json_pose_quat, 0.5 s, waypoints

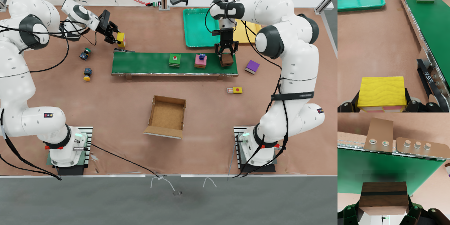R 472 -385 108, -70 -11 -70, 17 -99 -1, 67. L 653 283 70, -6 -71 -70, -100 9 -1, 67. Camera -224 -12 1124, 33 -2 -95, -1 -100 1
{"right": {"position": [0.472, -0.385, 0.108], "rotation": [0.027, 0.919, 0.080, -0.385], "gripper": 0.067}, "left": {"position": [0.653, 0.283, 0.070], "rotation": [0.281, 0.619, -0.684, 0.265], "gripper": 0.067}}

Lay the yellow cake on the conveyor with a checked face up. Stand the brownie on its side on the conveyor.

{"right": {"position": [0.468, -0.379, 0.150], "rotation": [-0.051, 0.925, 0.170, -0.336], "gripper": 0.052}, "left": {"position": [0.623, 0.253, 0.150], "rotation": [0.203, 0.628, -0.718, 0.222], "gripper": 0.052}}
